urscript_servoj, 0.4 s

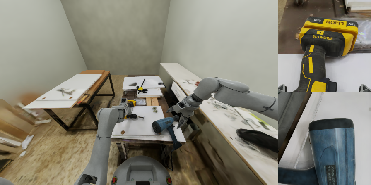R joints -38 -81 -15 -135 1 -25 77, 402 -225 201, 13 24 -96, 92 34 21, 119. L joints 54 -5 9 -130 -18 79 26, 564 134 127, 71 -2 -70, -1 -100 2, 86. Base. Camera 49 25 704, 81 0 -59, 0 -100 0
servoj([-0.6636, -1.4153, -0.2681, -2.3588, 0.0112, -0.4315, 1.3520]) # right
rq_move(3) # right
servoj([0.9496, -0.0796, 0.1632, -2.2623, -0.3072, 1.3854, 0.4583]) # left
rq_move(73) # left
set_base([0.000, 0.000, 0.0000])

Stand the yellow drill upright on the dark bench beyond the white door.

servoj([0.7936, 0.0571, 0.1345, -2.0936, -0.8985, 1.3826, 0.9257]) # left
rq_move(69) # left
